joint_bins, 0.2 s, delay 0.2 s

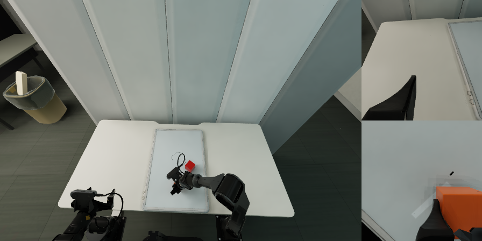R joints 53 106 -46 -11 22 18, 209 -45 51, 18 17 -97, 68 -73 0, 50. L joints -1 3 -30 0 62 3, 113 304 288, 84 1 -55, -4 -100 -8, 100. Camera -74 -52 1000, 65 0 -76, -1 -100 0

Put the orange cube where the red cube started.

128 127 129 125 127 132 114 128 128 128 128 128 128 255
